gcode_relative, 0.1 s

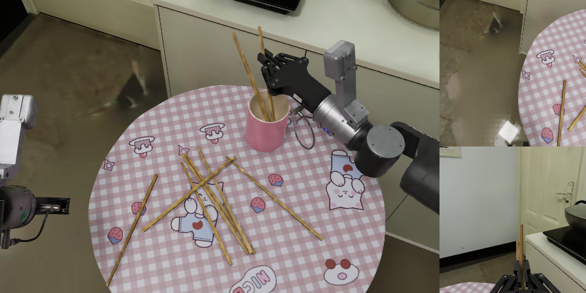R 647 -133 226, 87 50 5, 50 -87 0, 4. L 491 270 131, 41 -12 -91, -26 -96 1, 15. Camera 122 73 823, 51 -12 -85, -23 -97 0

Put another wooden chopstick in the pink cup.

T1 G91 G1 X-0.6 Y-0.5 Z-1.5 A0.0 B0.0 C0.0 S0.0
T2 G91 G1 X0.0 Y0.0 Z0.0 A0.0 B0.0 C0.0 S14.8
